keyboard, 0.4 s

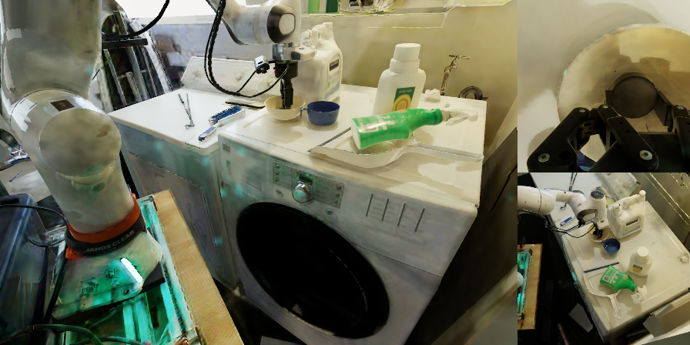R 77 330 859, 0 100 -1, -3 1 100, 49. Camera 441, -4 57 82, 100 7 0

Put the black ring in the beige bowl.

> s1 x40
